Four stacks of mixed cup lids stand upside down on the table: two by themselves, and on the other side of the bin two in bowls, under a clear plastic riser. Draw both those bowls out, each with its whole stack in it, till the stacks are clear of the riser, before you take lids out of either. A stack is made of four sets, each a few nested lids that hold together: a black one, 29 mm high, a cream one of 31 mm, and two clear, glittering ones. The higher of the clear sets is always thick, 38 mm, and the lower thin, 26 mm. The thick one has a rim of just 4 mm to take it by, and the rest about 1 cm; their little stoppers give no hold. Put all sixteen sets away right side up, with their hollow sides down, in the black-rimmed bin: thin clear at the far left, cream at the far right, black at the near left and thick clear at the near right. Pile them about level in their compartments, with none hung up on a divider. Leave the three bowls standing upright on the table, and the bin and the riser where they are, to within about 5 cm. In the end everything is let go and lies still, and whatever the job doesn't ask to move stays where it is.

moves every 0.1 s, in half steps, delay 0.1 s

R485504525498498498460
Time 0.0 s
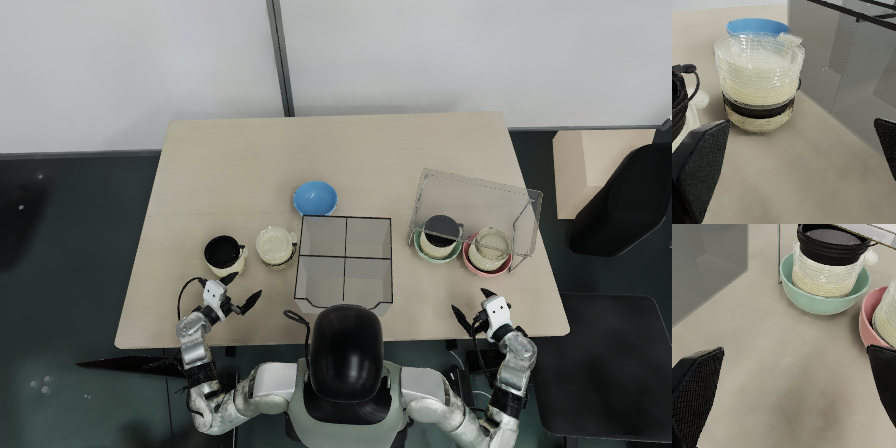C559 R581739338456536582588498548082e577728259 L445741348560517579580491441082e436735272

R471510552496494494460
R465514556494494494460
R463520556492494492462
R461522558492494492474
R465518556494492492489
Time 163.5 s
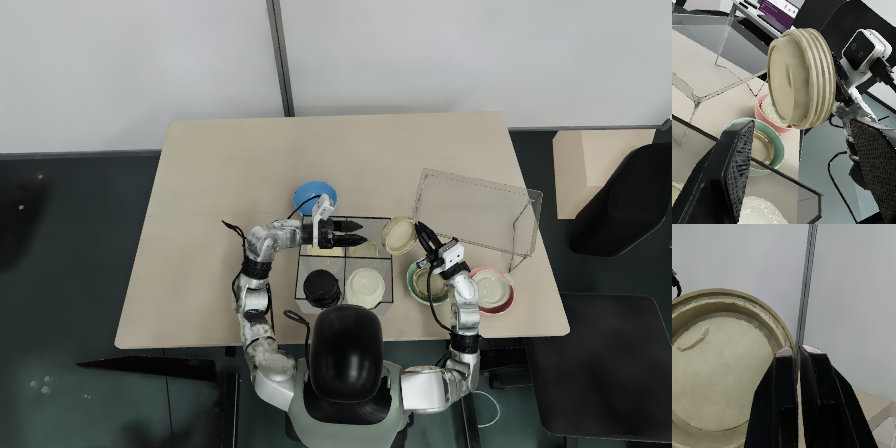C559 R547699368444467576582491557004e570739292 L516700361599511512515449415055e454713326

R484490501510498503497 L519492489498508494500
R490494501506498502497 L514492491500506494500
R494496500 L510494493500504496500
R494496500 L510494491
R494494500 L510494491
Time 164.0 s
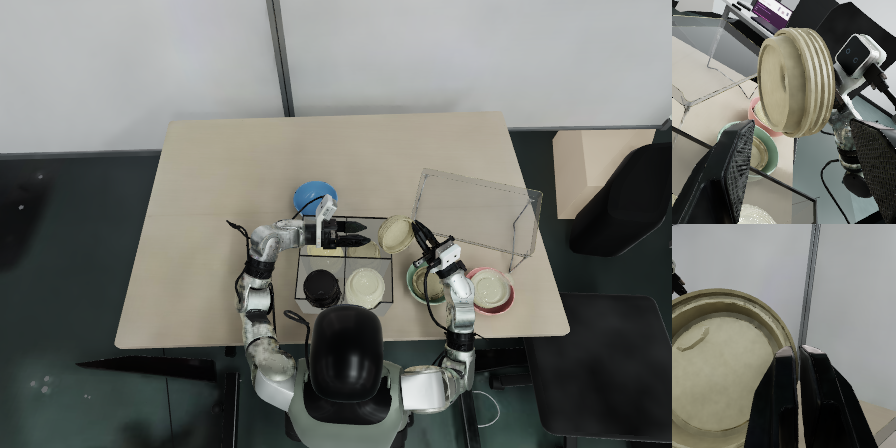C559 R546699369443463574581490557004e568740293 L518699361599509510513448416055e455714327

R494494498 L510494491
R496496498 L506494494
L504496496
L502496496
L502496498
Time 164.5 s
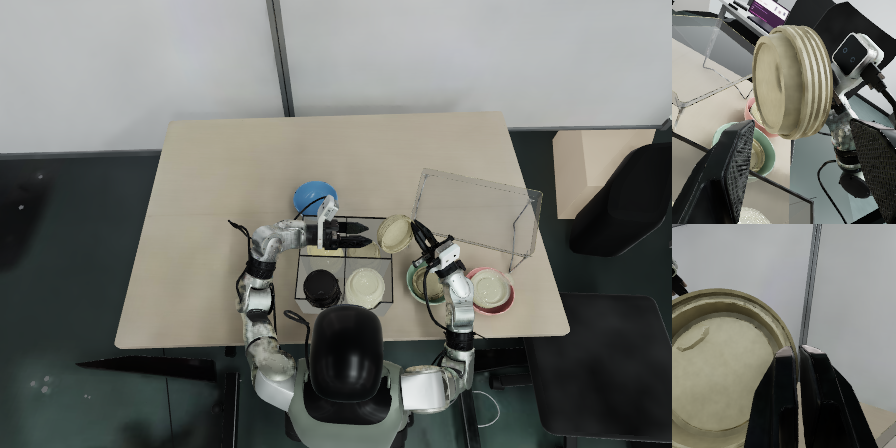C559 R545698369443463573581490557004e568740293 L518699360599508508511448415055e455714327

hold
hold
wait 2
L522504499508498504500
L544508498515498509500
L544506498514498507500
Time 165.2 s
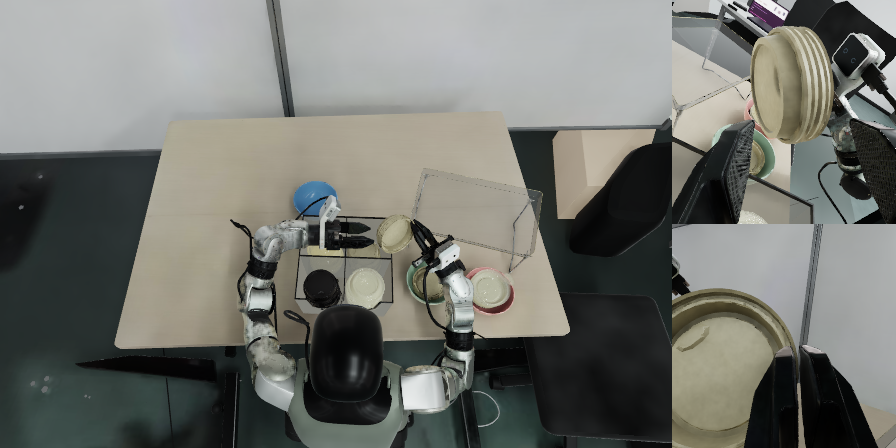C559 R545698369443463573581489558004e568740293 L521699359599508508511450414055e456714327

L528510503508498508500
L512508505502498504495
L506508504500498504495
L500506506500498502460
L500506504500498502460
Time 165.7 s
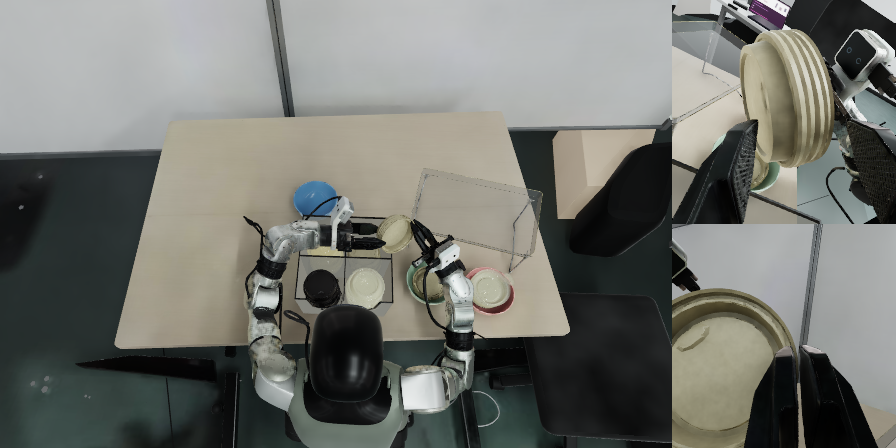C559 R545698368443462573581489558004e568740293 L526699359599510509513454412044e460714328

L500504498500500502464
L500504498500500502464
L500504498500500502464
R502502500500500500515 L500504498
R502502500500500500515 L500504498
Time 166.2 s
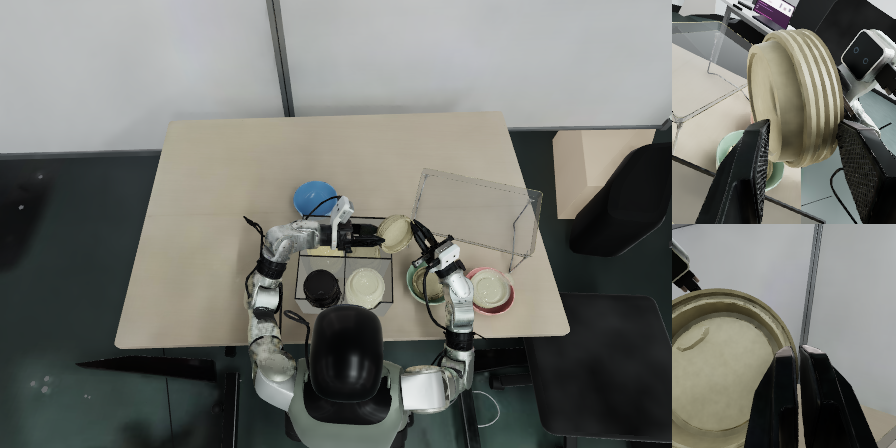C559 R545698368443462573581489558005e568740293 L526699359599511510514455412037e460714328

R511498483500500500512
R520494469
R530498464488502495500 L500502502511504511490
R536504470477504489500 L498502504523508521490
R551522477467506488500 L496506508532508530490
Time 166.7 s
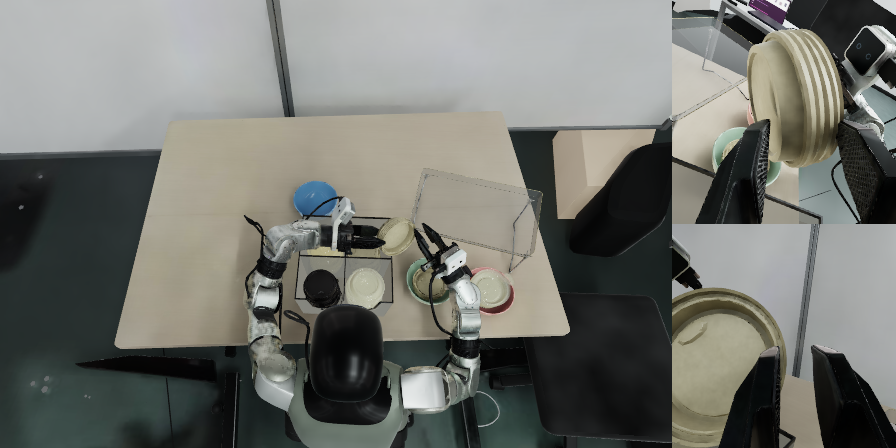C559 R549698365443467576582489557018e571739289 L526699358599514507512458410037e459712329

R561534483465506488500 L495508510532508532490
R569540486467506490500 L494508508530508532490
R576542490469506490500 L495506510528506531490
R562534493478506493500 L495506510521502523490
R562532493480506493500 L493504512521502521490
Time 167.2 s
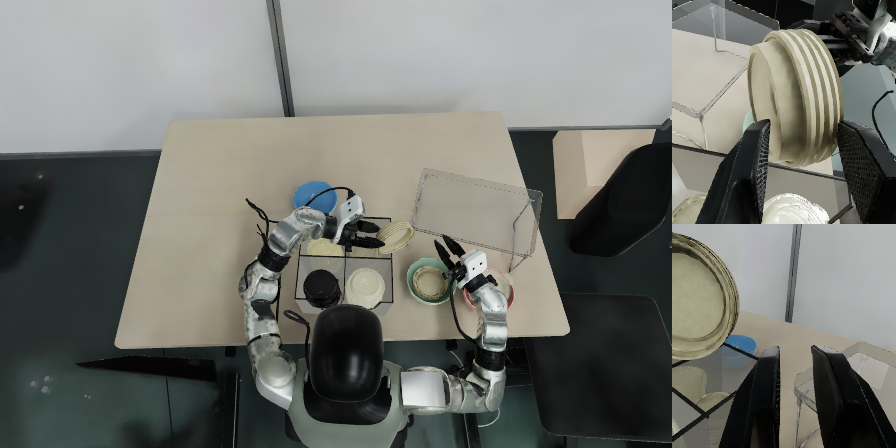C559 R562706362445493583584494555018e579732282 L526699358594534504511481402037e460702330

R566538493478506491500 L491502513523502523490
R566536493478508491500 L491500515523502521490
R570538492477508489500 L489502517523502523490
R574540490477508489500 L485504521525502523490
R570536492479508489500 L485502521523502521490
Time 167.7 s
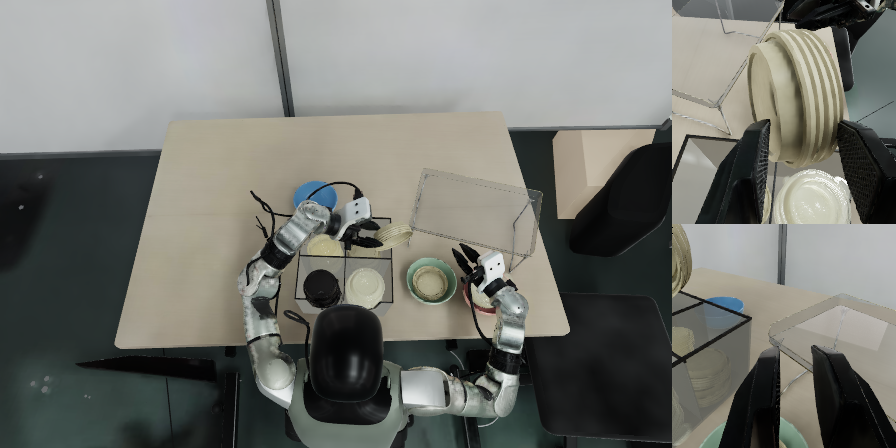C559 R574715360448510585585499553018e582726279 L525699358588547505507498400037e461696329

R570536492477508489500 L481510527523502523490
R572540490475508487500 L480514533525502525490
R566534491477508489500 L480514533523502521490
R568534490477508489500 L476524537525502523490
R571536488475508487500 L474532539527504525490
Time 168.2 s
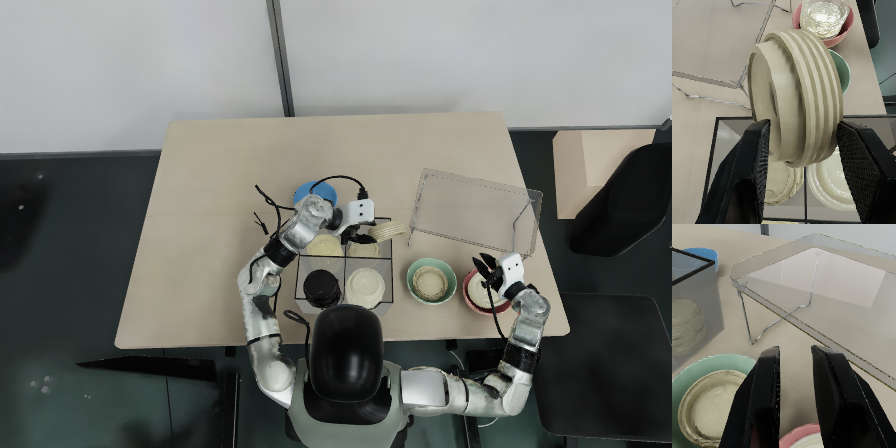C559 R588724359453529584587502549018e585720279 L523702362579560509501515401037e462692329

R563530489479508489500 L478528535525502521490
R563534487477508489500 L478538537527502523490
R567536486473508487500 L476554539529504526490
R556526489477508487500 L480544533523502521490
R549530485477508489500 L485542527523502521490
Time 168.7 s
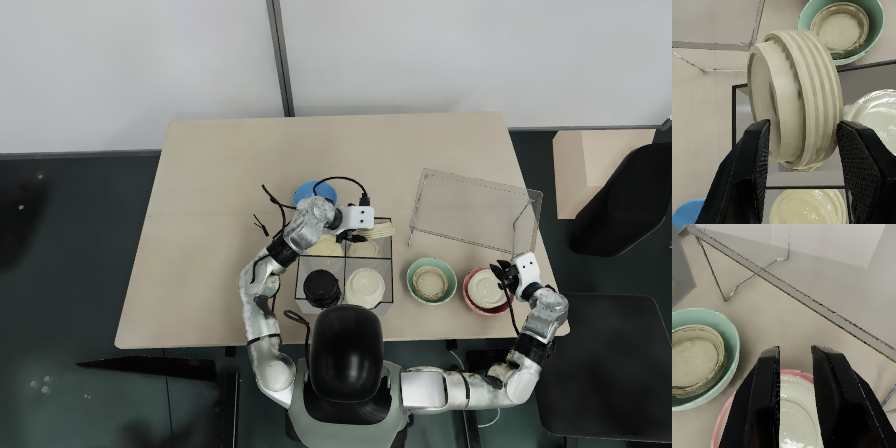C559 R600731357459546579590503544018e586715284 L519712367569571517492530405037e462693329

R543526486477506489500 L487542523523502519490
R545522486477508489500 L487548523525502521490
R533518486483506491500 L489528519519500513490
R525514487486506493500 L491520517517500511490
R520506491490504493500 L493520514515500509490
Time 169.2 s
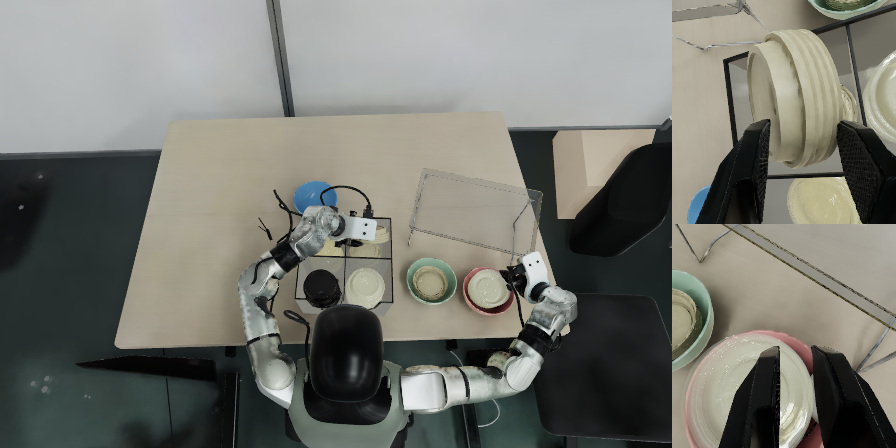C559 R607737355465559573591504541018e586711289 L517721370560577524484540410036e461696329

R518504491490504493500 L493522512515500509490
R516504491490504495500 L493518512512498507490
R516502493492504494500 L493512512512498507490
R516500493492504494500 L493512514510498507490
R516502491492504494500 L493512514510498505490
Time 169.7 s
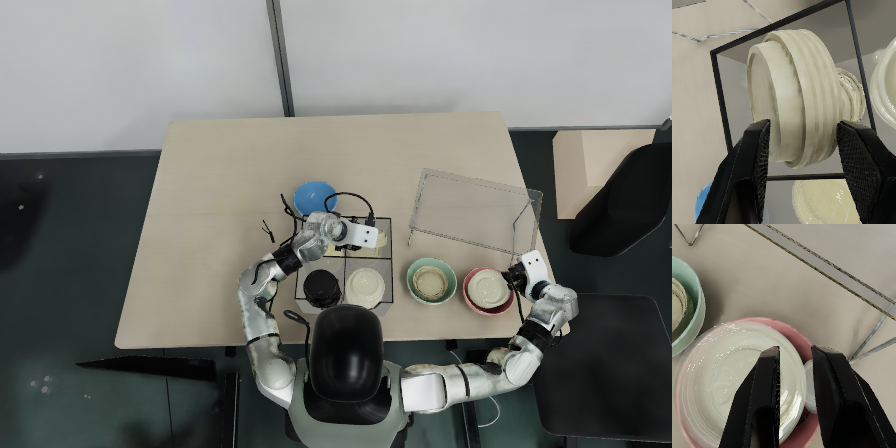C559 R609739355468565569592504539018e586710291 L517726370555579528480545413036e460698330

R516500491492504494500 L495512514510498505490
R514500493494504496500 L497508510510500503490
R512496493 L497500510508498502490
R510496493 L497496510506498502490
R508494496 L495494512504496500490
